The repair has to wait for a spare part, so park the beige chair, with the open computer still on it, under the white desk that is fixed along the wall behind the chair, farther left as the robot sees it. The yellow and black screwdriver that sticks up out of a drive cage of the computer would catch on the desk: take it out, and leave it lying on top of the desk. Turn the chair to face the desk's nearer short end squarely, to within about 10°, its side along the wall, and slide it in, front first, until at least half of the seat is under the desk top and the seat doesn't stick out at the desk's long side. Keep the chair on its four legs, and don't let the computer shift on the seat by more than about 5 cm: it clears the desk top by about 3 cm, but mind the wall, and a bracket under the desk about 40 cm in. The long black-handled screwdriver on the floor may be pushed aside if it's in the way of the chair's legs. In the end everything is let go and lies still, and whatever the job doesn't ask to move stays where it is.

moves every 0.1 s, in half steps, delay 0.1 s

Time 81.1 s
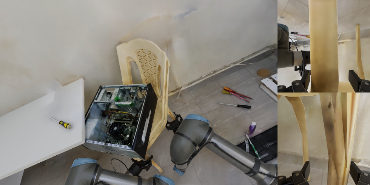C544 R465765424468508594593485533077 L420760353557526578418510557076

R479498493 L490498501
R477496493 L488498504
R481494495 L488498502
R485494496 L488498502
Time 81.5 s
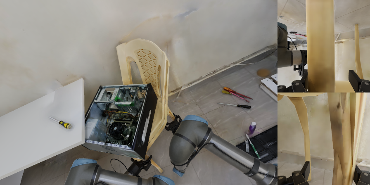C544 R463765423468509594593485533077 L418759353557526578418510556076

R481494495 L488498500
R479494493500496500500 L486498498
R478494491 L482498499502500500500
R478496491 L482498499
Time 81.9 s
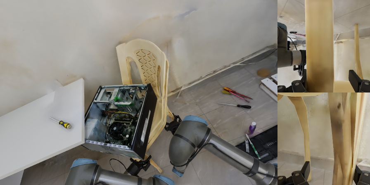C544 R462765423469509595593485532077 L417759353557526578418510557076

R476496491 L480498499
R476496491 L480500499502498500500
R476496489500496500500 L478500499
R476496489 L478500499502496500500
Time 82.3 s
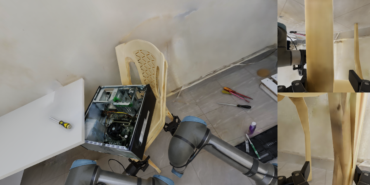C544 R460765422468509594593485533077 L414759353557525578418510557077

R474496490 L475498498502496500500
R472496490 L475498498
R472496490500496500500 L473498498504498497500
R500500500500500500500 L500500500500500500500
